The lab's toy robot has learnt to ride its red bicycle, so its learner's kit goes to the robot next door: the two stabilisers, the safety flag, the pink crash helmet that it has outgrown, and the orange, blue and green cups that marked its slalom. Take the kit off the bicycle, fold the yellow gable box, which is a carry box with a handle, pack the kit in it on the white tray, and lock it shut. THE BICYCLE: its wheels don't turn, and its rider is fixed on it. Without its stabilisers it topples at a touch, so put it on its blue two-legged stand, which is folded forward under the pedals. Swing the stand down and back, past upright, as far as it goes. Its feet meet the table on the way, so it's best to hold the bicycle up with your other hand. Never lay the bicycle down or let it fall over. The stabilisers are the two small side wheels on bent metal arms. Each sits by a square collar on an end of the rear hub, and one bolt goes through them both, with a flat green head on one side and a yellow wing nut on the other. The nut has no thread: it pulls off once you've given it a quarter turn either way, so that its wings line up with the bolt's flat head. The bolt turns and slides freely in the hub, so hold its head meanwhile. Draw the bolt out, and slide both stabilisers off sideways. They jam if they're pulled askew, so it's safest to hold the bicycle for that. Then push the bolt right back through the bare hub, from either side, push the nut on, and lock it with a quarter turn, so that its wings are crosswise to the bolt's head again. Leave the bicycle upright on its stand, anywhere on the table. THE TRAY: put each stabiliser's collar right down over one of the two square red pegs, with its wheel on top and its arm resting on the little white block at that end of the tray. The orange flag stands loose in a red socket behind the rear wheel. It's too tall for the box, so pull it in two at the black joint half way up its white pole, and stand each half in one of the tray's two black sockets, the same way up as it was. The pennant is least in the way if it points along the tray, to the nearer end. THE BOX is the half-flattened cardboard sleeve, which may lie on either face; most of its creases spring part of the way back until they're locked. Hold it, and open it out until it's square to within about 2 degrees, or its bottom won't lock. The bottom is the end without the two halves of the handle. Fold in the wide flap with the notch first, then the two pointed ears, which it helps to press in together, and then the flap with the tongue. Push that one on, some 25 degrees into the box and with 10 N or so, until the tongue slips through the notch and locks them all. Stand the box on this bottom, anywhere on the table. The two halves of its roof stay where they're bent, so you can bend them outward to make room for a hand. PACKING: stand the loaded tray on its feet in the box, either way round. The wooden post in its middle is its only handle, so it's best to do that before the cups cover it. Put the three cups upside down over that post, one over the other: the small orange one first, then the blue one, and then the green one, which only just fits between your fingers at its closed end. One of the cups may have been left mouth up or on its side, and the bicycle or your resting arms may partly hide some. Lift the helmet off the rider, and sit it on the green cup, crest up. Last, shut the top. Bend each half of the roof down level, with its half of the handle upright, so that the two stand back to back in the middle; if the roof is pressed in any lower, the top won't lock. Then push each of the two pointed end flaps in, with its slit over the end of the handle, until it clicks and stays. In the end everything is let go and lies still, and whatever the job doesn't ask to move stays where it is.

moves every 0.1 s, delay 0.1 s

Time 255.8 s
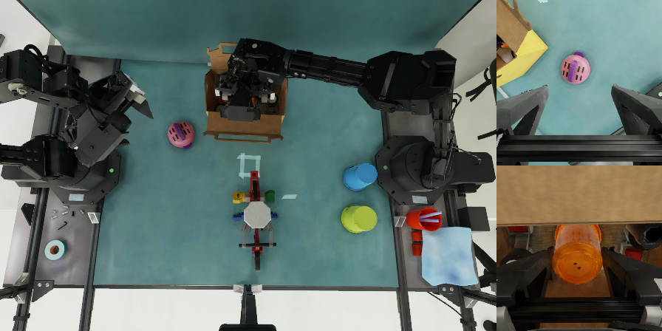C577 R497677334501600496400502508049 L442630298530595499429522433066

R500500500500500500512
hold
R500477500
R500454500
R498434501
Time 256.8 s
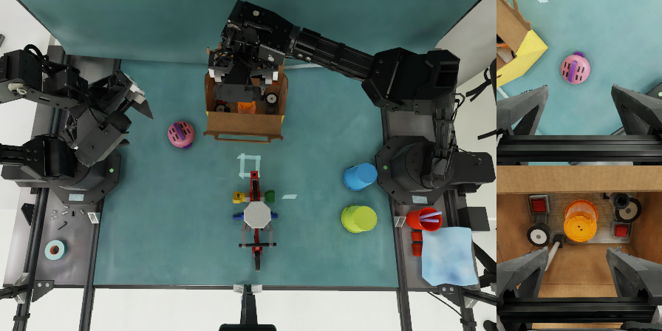C577 R497652334504600495400504508061 L442630298530595499429522433066

R512482486501501500505
R521482476501501499505
R518485477
R521489476502500499500
R528493476502501498500
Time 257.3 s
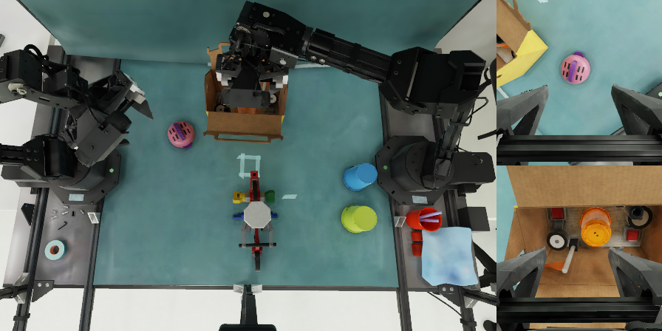C577 R504649327508600495401508510065 L442630298530595499429522433066

R533494474502501497500
R523493481
R523496482502500499500
R529499482502500498500
R535500479503500498500
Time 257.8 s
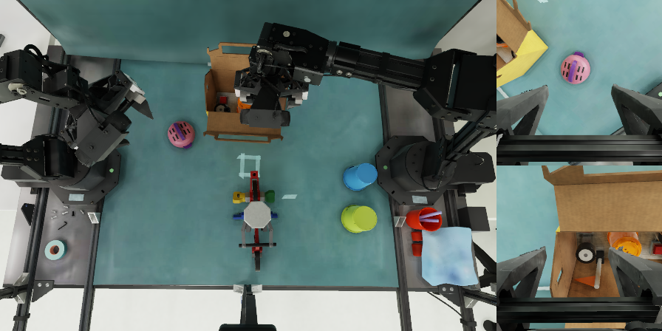C577 R516650319512599497401513511065 L442630298530595499429522433066

R524498484
R524500484502498500500
R529504483502499499500
R535506480503499499500
R524504485502498499500
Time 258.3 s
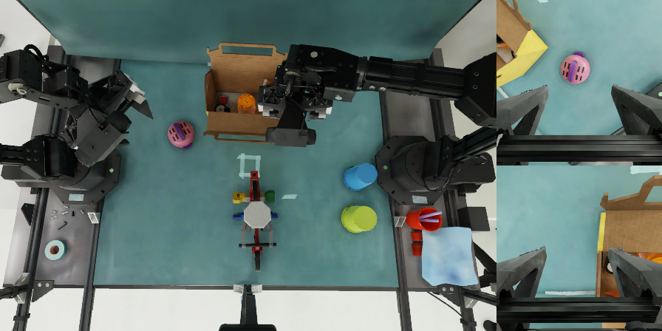C577 R527651312515599500402515511065 L442630298530595499429522433066

R523505485502498500500
R528508483502498500500
R533510479502498501500
R522507484
R523509485
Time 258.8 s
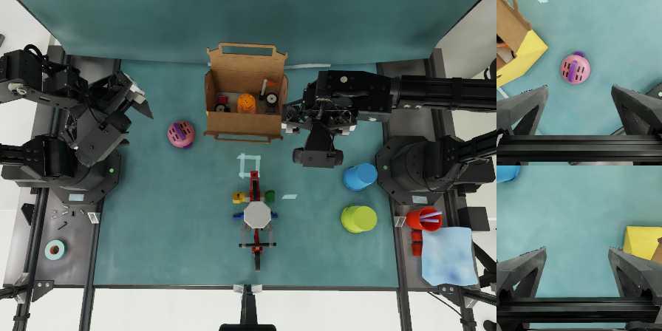C577 R540655304514599503401514508065 L442630298530595499429522433066

R527513484501498501500
R532515480
R522510485
R522511486500498501500
R527514484499499502500
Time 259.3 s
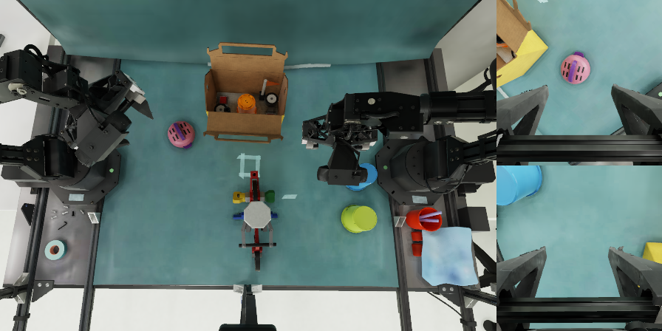C577 R550659298513599504401512507065 L442630298530595499429522433066

R532517480499499502500
R522513486
R523514486499498501500
R527517485499499502500
R530518482499499503500
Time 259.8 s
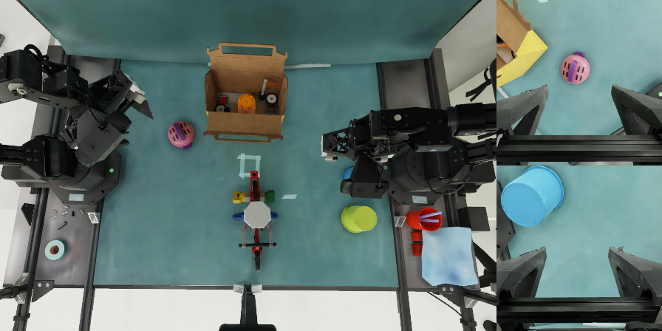C577 R561664292509600503401509506065 L442630298530595499429522433066

R523514486
R519513489499498501500
R518513490499499501500
R517513491
R514511492499499501500
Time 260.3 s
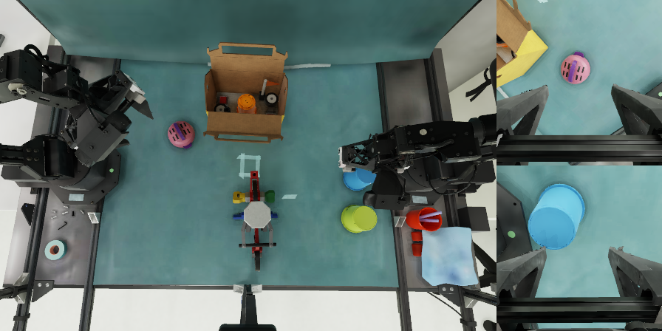C577 R571669286503600502400503504065 L442630298530595499429522433066

R512509494
R510508495
R509508495
R508508495500499499500
R508507495
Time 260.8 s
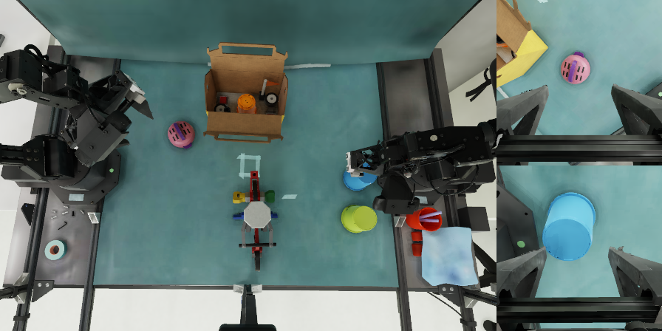C577 R575672284501600501400501503065 L442630298530595499429522433066

R508507496
R506506497
R503504498
R502503499
R501503499
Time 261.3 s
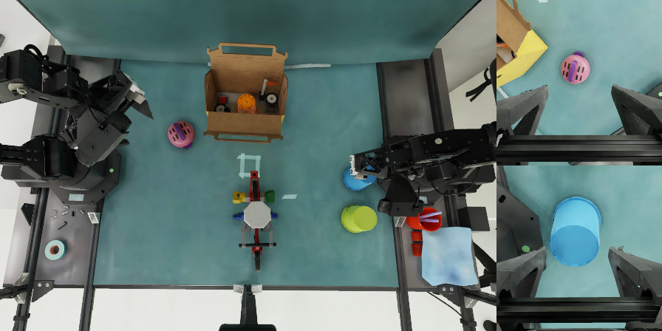C577 R577673283500600501400500502065 L442630298530595499429522433066

R501503499
R502503499
R501503499
R501502500
hold
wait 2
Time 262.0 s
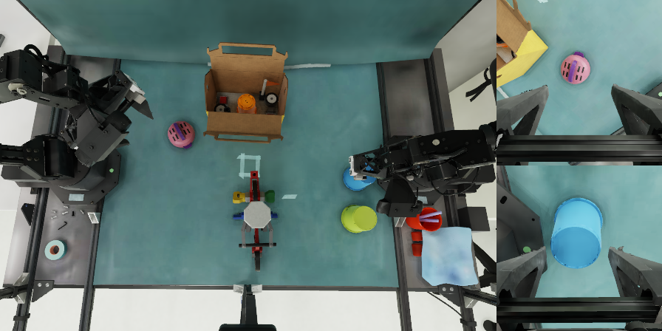C577 R577674283502600501400502502065 L442630298530595499429522433066

R501502499
R502503498
R502512499
R500520499
R500518500
R500512500
R500505500
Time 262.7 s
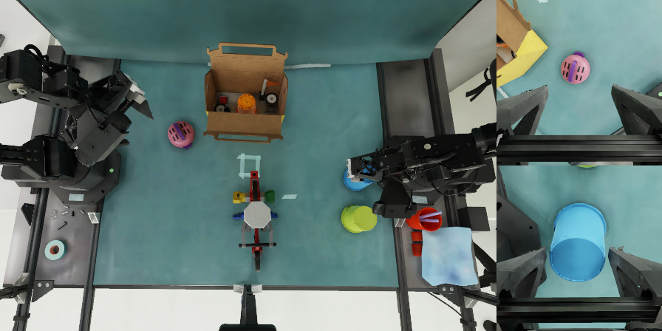C577 R578679282502600501400502502065 L442630298530595499429522433066

R500502500
hold
hold
R500500500500500501460
R500500500500500501460
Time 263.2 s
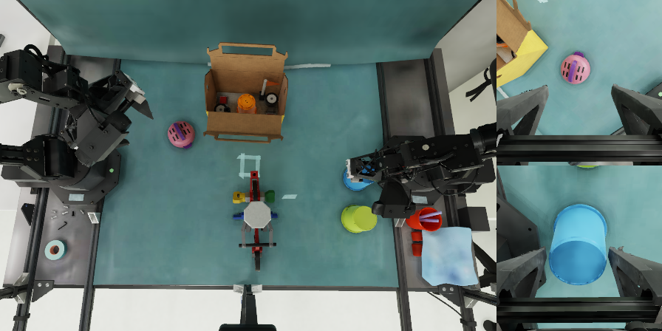C577 R578680282502600501400502502057 L442630298530595499429522433066

R500500500500500501460
R499500500500500501460
R499500500499500501460
R500480500
R500460500
